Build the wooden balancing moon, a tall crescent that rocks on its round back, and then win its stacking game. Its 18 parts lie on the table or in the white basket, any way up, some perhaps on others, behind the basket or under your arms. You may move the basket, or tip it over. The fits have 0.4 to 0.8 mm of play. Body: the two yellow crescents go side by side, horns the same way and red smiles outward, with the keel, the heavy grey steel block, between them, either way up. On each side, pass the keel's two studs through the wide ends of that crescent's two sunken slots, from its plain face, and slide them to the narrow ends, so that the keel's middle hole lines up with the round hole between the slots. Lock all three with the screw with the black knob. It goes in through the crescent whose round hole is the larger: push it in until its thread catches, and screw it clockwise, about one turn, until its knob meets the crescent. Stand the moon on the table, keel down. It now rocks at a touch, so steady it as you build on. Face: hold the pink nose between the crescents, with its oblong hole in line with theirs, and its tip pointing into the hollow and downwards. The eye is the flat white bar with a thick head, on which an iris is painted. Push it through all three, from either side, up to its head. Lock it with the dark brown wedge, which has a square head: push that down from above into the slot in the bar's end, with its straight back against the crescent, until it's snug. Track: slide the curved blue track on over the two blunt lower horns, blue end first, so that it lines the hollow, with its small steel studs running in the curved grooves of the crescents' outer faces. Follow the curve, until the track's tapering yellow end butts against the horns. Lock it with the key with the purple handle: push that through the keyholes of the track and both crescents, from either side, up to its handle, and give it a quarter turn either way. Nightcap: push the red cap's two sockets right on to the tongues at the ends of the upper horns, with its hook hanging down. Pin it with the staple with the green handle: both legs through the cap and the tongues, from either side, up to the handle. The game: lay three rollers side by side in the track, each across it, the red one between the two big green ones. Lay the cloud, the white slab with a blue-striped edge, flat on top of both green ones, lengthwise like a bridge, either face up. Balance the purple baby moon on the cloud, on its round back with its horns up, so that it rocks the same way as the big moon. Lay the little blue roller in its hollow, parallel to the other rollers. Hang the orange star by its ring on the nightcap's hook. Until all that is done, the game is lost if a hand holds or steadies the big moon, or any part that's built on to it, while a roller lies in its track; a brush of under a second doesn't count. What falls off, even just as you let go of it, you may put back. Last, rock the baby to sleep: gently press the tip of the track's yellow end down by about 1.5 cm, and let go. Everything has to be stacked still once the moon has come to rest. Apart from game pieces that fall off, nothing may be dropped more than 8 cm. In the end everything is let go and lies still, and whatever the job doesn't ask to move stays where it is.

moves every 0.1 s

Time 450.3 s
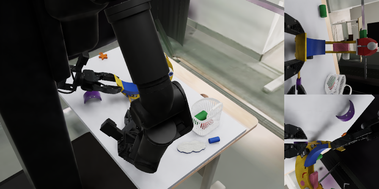C543 R492715457494519598566427518011e510626372 L479705483590536524526500403061e390622509

R499499504
R499499504
R499499504
R499499504
R499499504
R499499504
R499499504
R499499504
R499499504
R499499504
R499499504
R499499504
R499499504499499506490
R499499505498499512490
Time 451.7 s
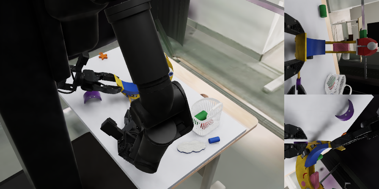C543 R492715457493520598570431519011e510626372 L479705483590536524526500403061e390622509

R500499505497499513490
R499498505497500513490
R499498504499500507490
R499499504
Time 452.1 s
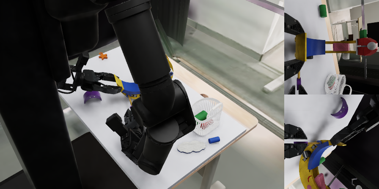C543 R493715457490522597578442521011e511626373 L479705483590536524525500403061e390622509

R499499505
R499499505
R499499505
R499499505
R498499505
R499499505
R499499505
R499499505
R499499505
R498499505
R498499505
R499499505501499496490
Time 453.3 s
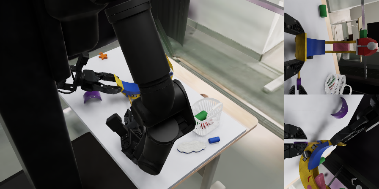C543 R493715457490522597578441521011e511626373 L479705483590536524526500403061e390622509

R499499505502499491490
R499498505503500490490
R499498505504500490490
R499498505503500494490
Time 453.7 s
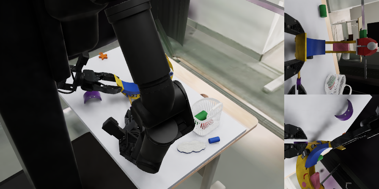C543 R493715457492520598569431520011e511626372 L479705483590536524526500403061e390622509

R499498505
R499498505
R499498505
R499498505
R499498505
R499498505
R499498505
R499498505
R499498505
R499498505
R499498505
R499498505
R499498505499500506490
R499498505497500512490
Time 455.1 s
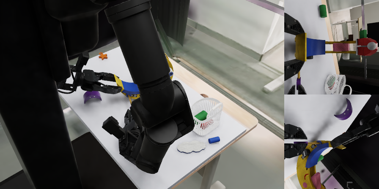C543 R493715457492521598573434520011e511626372 L479705483590536524526500403061e390622509

R500498504499500508490
R499498504
R499498504
R499498504
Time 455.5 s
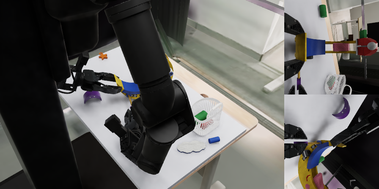C543 R493715457491521597576438520011e511626373 L479705483590536524526500403061e390622509

R499498504
R499498504
R499498504
R499498504
R499498504
R499498504
R499498504
R499498504
R499498504
R498499504502500494490
R496501504503500488490
R497500504502500493490
R497500504
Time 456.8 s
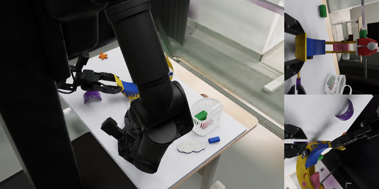C543 R492715457494520598569430518011e510626372 L479705483590536524526500403061e390622509

R498499504
R498499504
R498499504
R498499504
R498499504
R498499504
R498499504
R498499504
R498499504
R498499504
R498499504
R498499504499499506490
R498499504498499512490
R498499504499499507490
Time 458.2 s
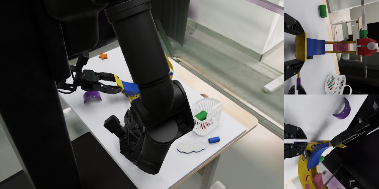C543 R493715457492521597575436520011e511626373 L479705483590536524526500403061e390622509

R497499504
R497499504
R497499504
R497499504
R497499504
R497499504
R497499504
R497499504
R497499504
R497499504
R497499504
R497499504
R498499501501499499490
